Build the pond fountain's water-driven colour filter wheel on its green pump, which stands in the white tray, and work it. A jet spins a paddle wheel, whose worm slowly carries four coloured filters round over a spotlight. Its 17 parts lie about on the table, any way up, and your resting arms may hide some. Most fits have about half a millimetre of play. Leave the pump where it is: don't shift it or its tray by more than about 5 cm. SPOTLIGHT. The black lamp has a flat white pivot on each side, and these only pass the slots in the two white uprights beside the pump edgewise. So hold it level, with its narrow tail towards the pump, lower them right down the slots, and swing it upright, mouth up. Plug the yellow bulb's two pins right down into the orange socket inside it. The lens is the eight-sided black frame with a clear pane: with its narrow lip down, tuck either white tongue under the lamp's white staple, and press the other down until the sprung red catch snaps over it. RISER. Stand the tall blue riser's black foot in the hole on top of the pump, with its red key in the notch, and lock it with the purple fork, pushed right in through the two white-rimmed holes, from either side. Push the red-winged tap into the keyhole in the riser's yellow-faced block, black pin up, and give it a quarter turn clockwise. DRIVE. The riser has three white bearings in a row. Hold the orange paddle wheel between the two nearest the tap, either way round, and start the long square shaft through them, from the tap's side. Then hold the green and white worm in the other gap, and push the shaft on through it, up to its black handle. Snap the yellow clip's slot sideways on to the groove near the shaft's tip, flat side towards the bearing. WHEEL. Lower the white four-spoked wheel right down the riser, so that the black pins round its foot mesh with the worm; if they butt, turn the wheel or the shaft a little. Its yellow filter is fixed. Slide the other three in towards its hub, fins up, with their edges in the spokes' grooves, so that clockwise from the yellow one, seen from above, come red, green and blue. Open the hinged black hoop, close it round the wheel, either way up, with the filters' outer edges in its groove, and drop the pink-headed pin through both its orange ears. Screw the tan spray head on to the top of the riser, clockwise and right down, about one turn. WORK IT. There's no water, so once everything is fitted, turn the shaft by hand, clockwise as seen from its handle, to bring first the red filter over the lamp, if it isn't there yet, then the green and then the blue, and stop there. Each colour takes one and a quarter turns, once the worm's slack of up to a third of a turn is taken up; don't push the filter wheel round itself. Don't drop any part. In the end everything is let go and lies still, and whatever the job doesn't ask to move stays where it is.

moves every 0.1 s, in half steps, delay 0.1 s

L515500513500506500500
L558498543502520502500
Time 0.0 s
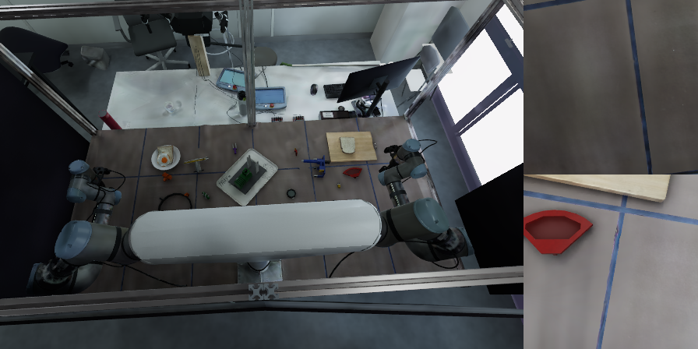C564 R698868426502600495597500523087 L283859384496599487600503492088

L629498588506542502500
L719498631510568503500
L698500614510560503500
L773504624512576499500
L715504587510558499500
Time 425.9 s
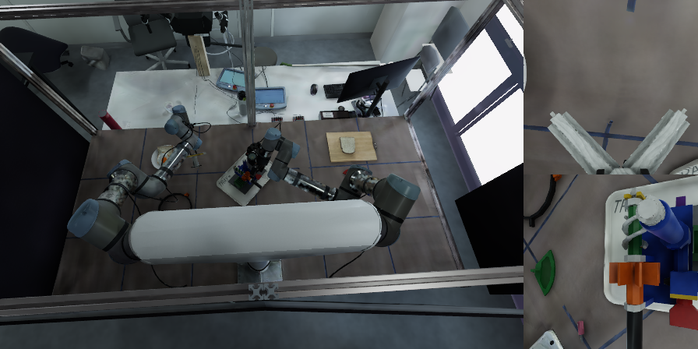C564 R495854417470589466554546570087 L393878468510590458597499523032

R573548556512488501500
R609568581516484499500
R644584601520478499500
R679596617522472497500
R713606629526468498500
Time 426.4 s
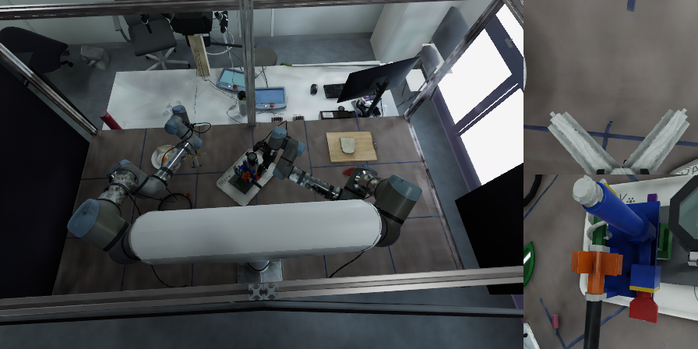C564 R512864430473592471547539579087 L393878467510590458597499523032

R674584600520474497500
R698588604522472497500
R726592605522468495500
R685574583518474495500
R721580587518470493500
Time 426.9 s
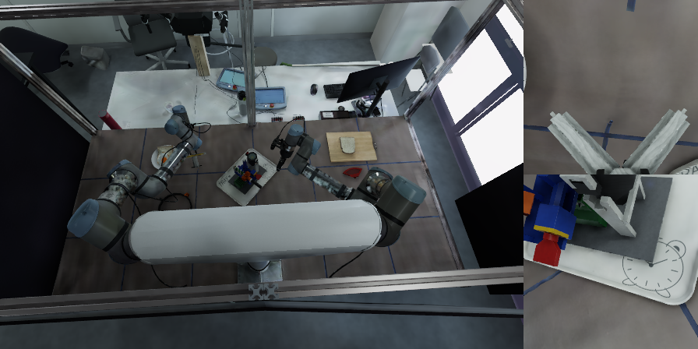C564 R539876445477595477535530589087 L393878467510590458597499523032

R753584585520466493500
R710568566516472493500
R747572565516466493500
R775574558517464491500
R724560543512470493500
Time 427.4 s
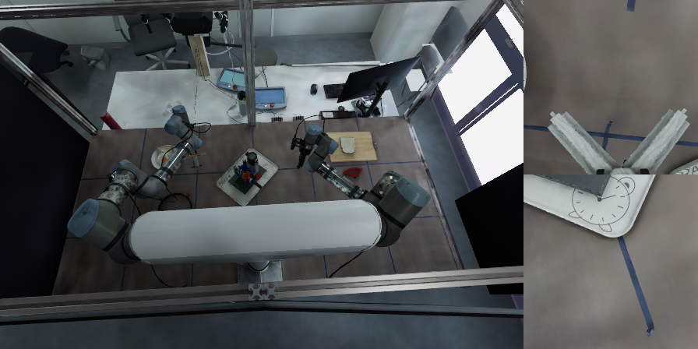C564 R572886456484597483521520596087 L393878467510590458597499523032

R754562537513466491500
R777562526513464489500
R723548517511470491500
R748550506511468491500
R759548493509466490500
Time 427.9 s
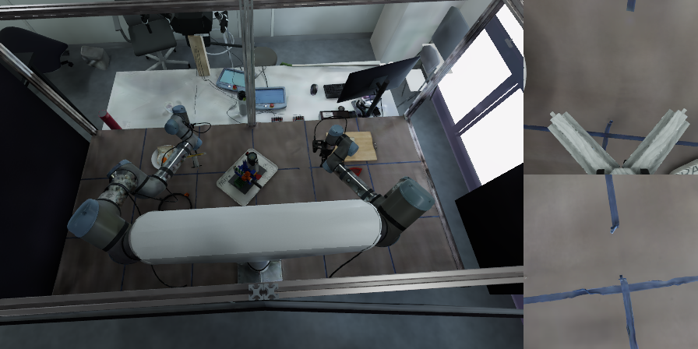C564 R609894461491599488504513599087 L393878467510590458597499523032

R707538490506474492500
R721538481505472490500
R724536471505472490500
R731536461505470490500
R725534455503470490500
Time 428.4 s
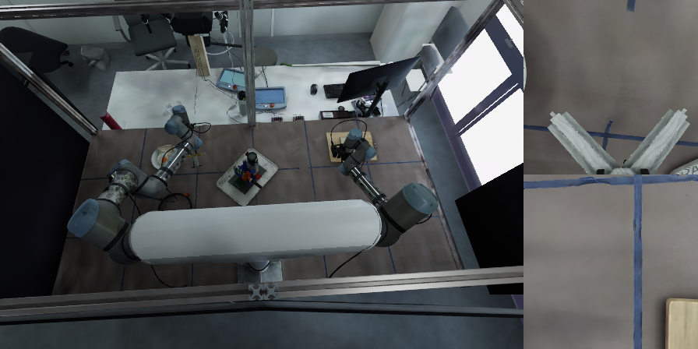C564 R646900458498599490488509599087 L393878467510590458597499523032

R701530454502474492500
R665524456500478494500
R622518465500484496500
R580512475500490496500
R547510485500494498500
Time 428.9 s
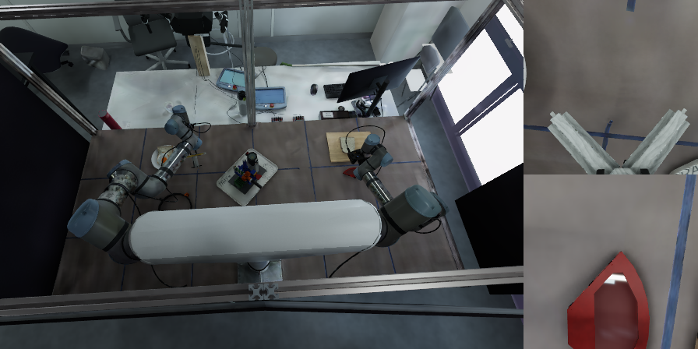C564 R669903453501600491478509597087 L393878467510590458597499523032

R527506490
R514506493
R510504495
R508504496
R506504496
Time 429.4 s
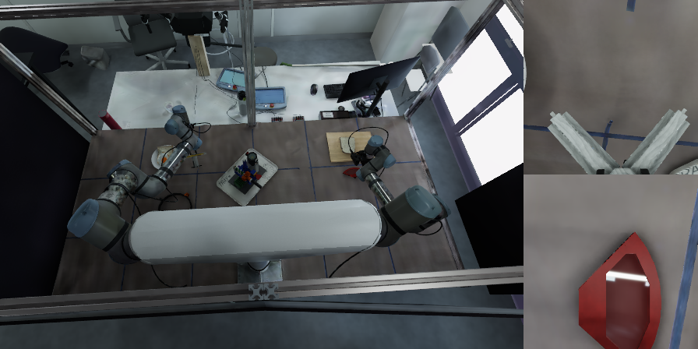C564 R671904452502600491477509597087 L393878467510590458597499523032

R504502498
hold
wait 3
L504498502500502500490
L514492503502508496490
L530484506505518490490
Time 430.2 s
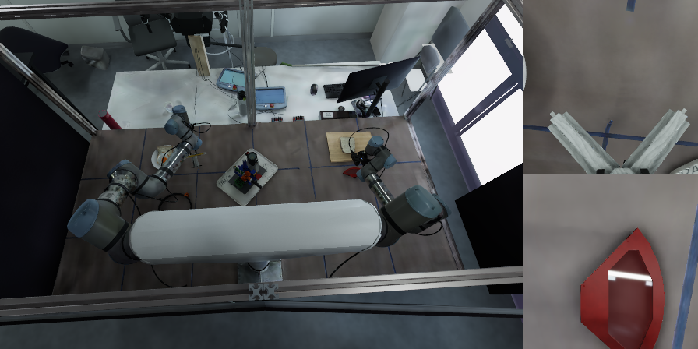C564 R672904452502600491477509597087 L393878468510590458597499522032

L552472507509530482490
L576460508514542473490
L600448510518556465490
L618434509522566459490
L636422506527578453490
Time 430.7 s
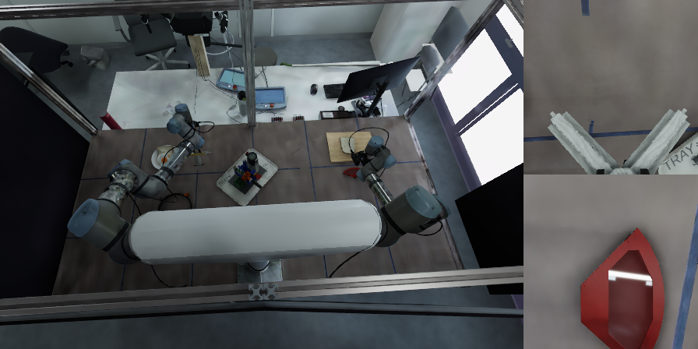C564 R672904452502600491477509597087 L405872469514591462599484498032

L650410501529588450490
L661398491533596446490
L669388484537602442490
L674380474540608440490
L675372462542612440490
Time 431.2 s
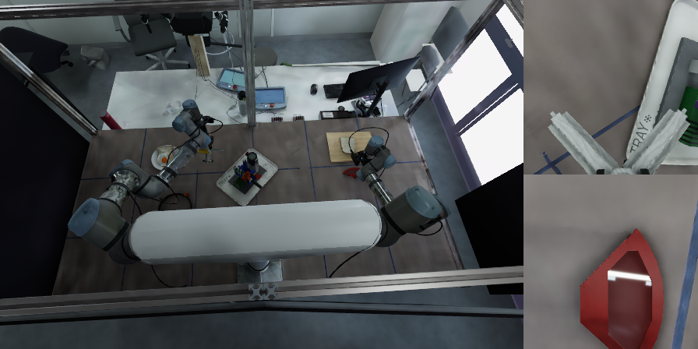C564 R671904452502600491477509597087 L426858469522592468581465453032

L673366452546614441490
L670362442547614443490
L662362433547614443490
L653362425547610445490
L641366418547608449490
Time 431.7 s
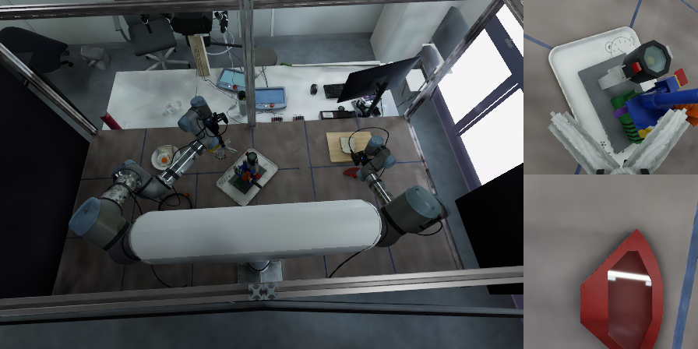C564 R671904452502600491477509597087 L451838461533591474527464411032

L629372415547602451490
L615380415545594455490
L601390418541586458490
L585402423536576464490
L570416432532564470490
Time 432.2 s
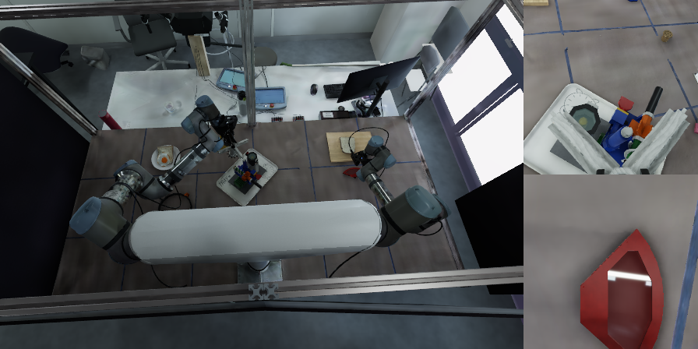C564 R671904452502600491477509597087 L469820449542587476474486405032

L553434443525550475490
L539452458519536481490
L526470471513524489490
L515482483506514492490
L507492490502508496490
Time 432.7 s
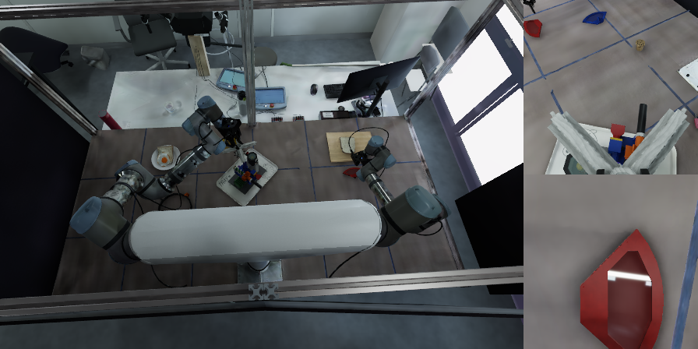C564 R671904452502600491477509597087 L475812442546585476453501412032

L504496494
L502498496
hold
hold
L506506496
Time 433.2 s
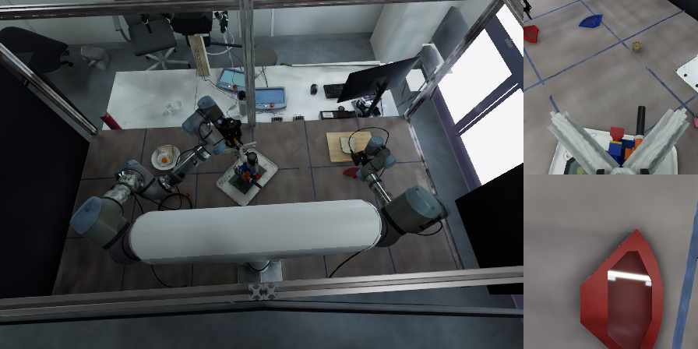C564 R671904452502600491477509597087 L476811442546585475451501413032

L508514496
L510518495
L508520496
L506522496
L506524498
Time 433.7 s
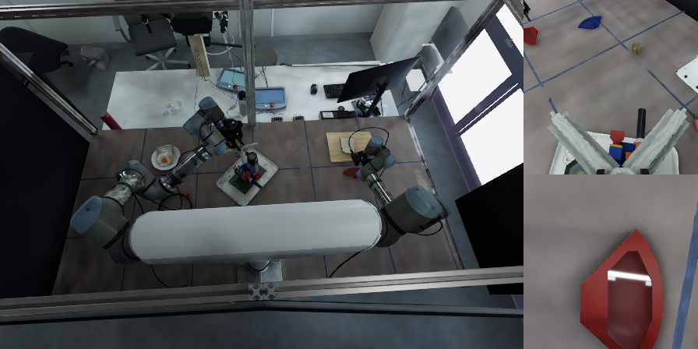C564 R671904452502600491477509597087 L478813441547585475451501413032

L504524498
L504522498
L504522498
L502520498
L502520498
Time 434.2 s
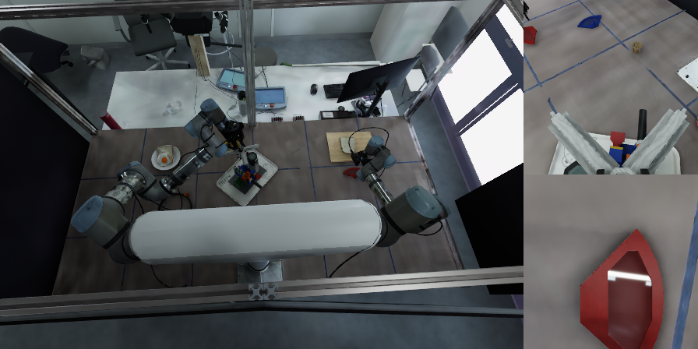C564 R671904452502600491477509597087 L479815440547585475451501413032

L502518498
L500516500
L500516500
L500514500
L500514500
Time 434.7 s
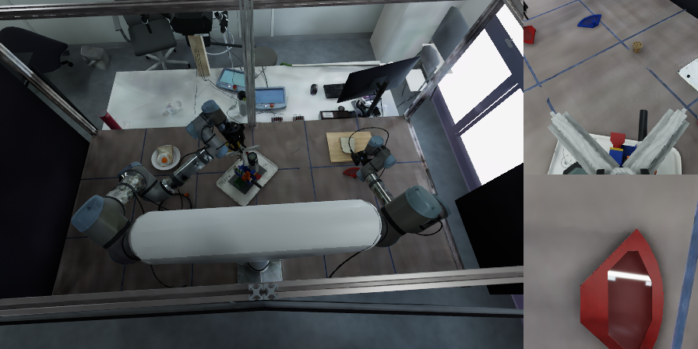C564 R671904452502600491477509597087 L480817440547585475451501413032

L500514500
L500514500
L498514500
L498514500
L498514500
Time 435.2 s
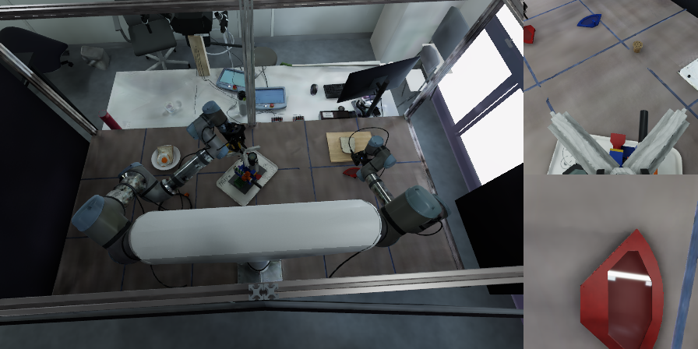C564 R671904452502600491477509597087 L481818439547585475451501413032

L498514500
L500514502
L500512502
L498510502
L498508502
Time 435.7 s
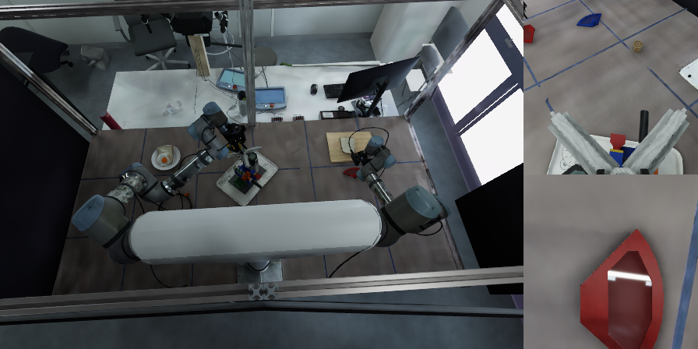C564 R671904452502600491477509597087 L481819439547585475451501413032

L496508502
L496506502
L496506502
L498504502
hold
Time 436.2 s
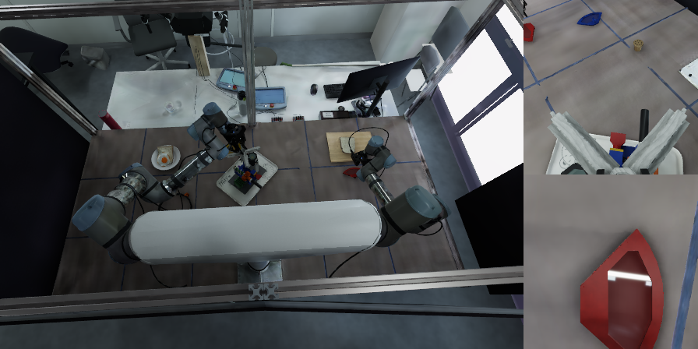C564 R671904452502600491477509597087 L481820439546585475451501413032

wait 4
L500502498
L500506498
L500510498
L500516498
L500518500
L500520500
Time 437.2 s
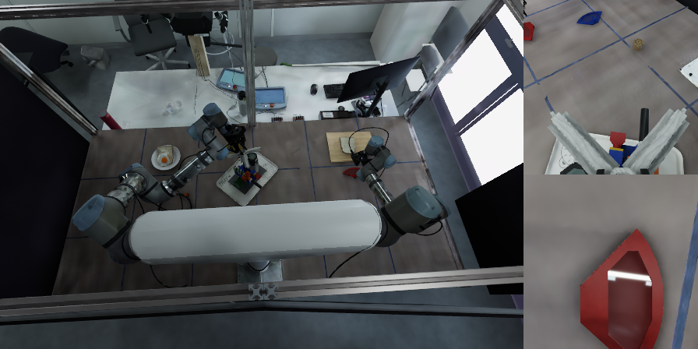C564 R671904452502600491477509597087 L481821439546585475451501413032

L500518500
L500516500
L500514500
L500512500
L500512502
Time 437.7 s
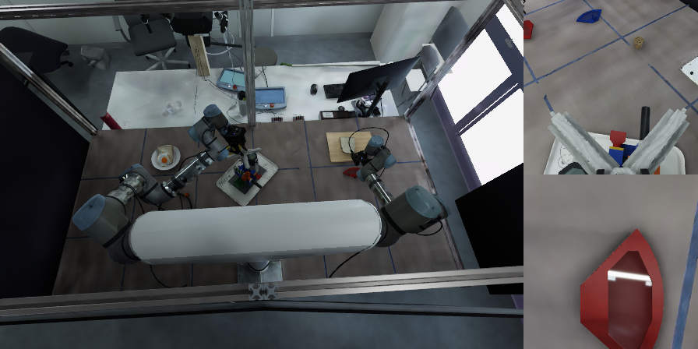C564 R671904452502600491477509597087 L481824439546585475451501413032

L500512502
L498512502
L498512500
L498512500
L500512500
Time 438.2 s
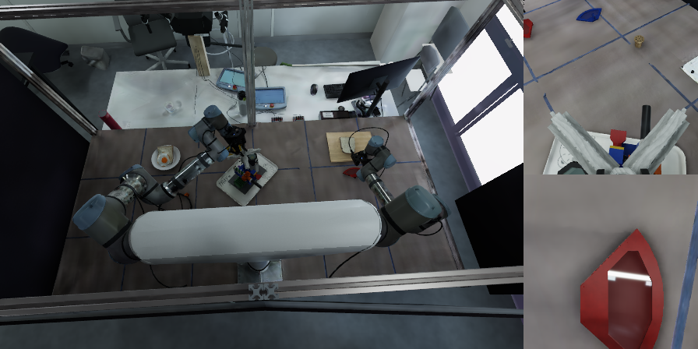C564 R671904452502600491477509597087 L481825439546585475451501413032

L500512500
L500512500
L500512500
L500512500
L500514500
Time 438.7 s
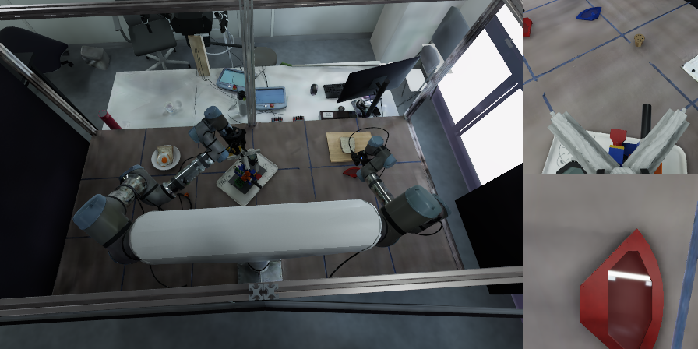C564 R671904452502600491477509597087 L481827439546585475451501413032

L498516500
L498518500
L498518500
L500520500
L500520500
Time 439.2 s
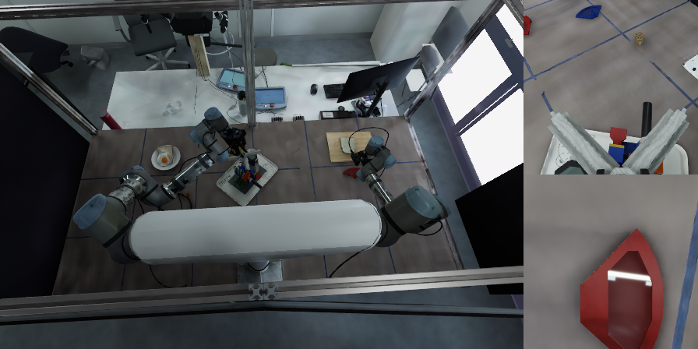C564 R671904452502600491477509597087 L481829439546585475451501413032

L500520500
L500520500
L500520500
L500520500
L500520500
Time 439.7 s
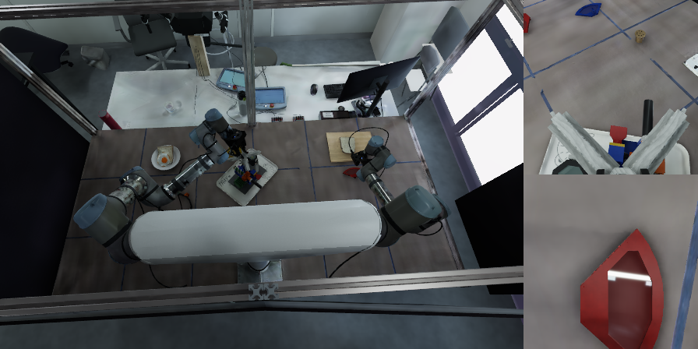C564 R671904452502600491477509597087 L481832439546585475451501413032

L500520500
L500520500
L500520500
L500520500
L500520500
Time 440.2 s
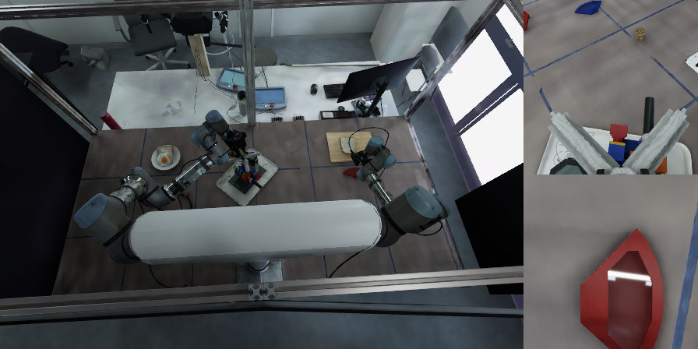C564 R671904452502600491477509597087 L481835439546585475451501413032

L498520500
L498520500
L498520500
L500520500
L500520500
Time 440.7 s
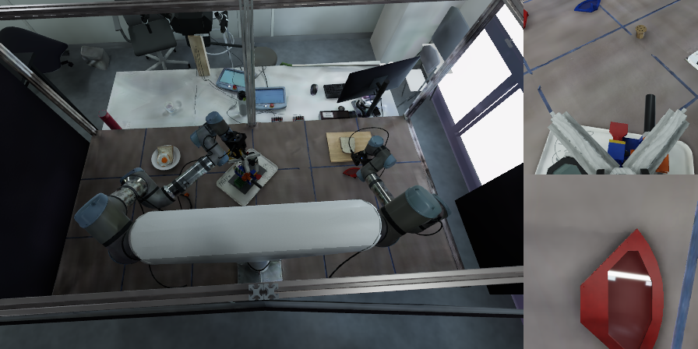C564 R671904452502600491477509597087 L481838439546585475451501413032

L500520500
L500520500
L500520500
L500520500
L500520500
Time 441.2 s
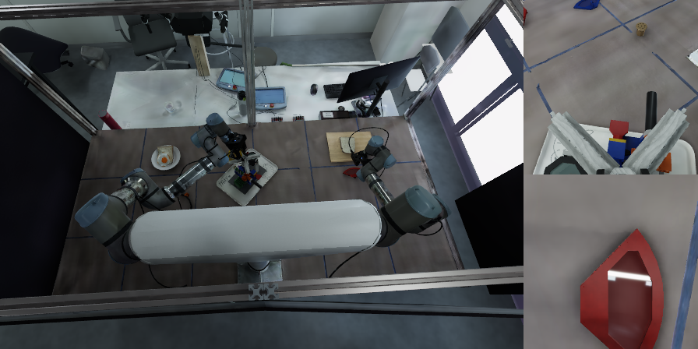C564 R671904452502600491477509597087 L481841440546585475451501413032

L500520500
L500520500
L500520500
L498520500
L498520500
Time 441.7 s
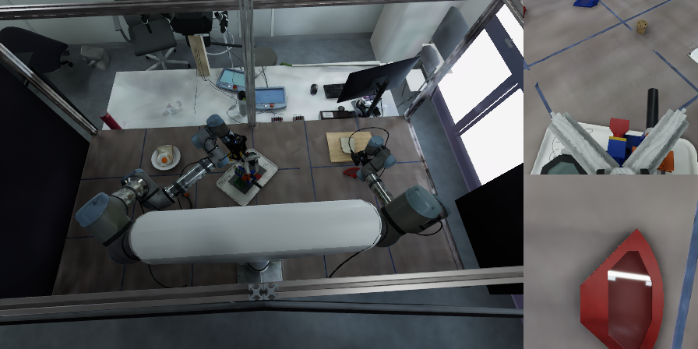C564 R671904452502600491477509597087 L481844440546585475451501413032

L498520500
L500516500
L500514500
L500514500
L500512500
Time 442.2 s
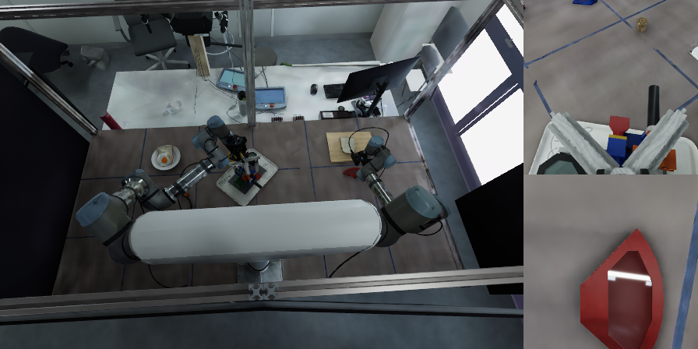C564 R671904452502600491477509597087 L481846440546585475451501413032

L500512500
L500512500
L500512500502500502490
L500510500
L498508500502504502490
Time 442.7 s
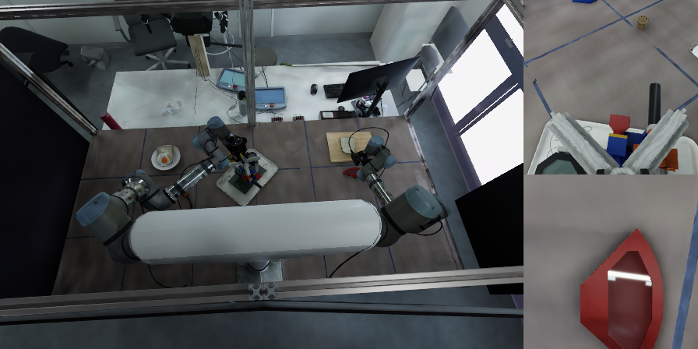C564 R671904452502600491477509597087 L481848440546585475451501413032

L498508500500506500490
L498508500500508500490
L500508500500510500490
L502506500500512500490
L502506500500514500490
